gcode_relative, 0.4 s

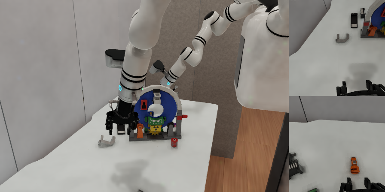R 465 -248 50, 59 -1 -81, 3 -100 3, 33. L 380 246 181, 32 -24 -92, -82 -55 -15, 48. Camera 117 763 515, 32 -88 -37, -94 -34 0

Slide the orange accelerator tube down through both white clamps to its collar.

T1 G91 G1 X10.3 Y-4.2 Z-3.5 A1.4 B-0.2 C-1.4 S32.5
T2 G91 G1 X0.0 Y0.0 Z0.0 A0.0 B0.0 C0.0 S47.7
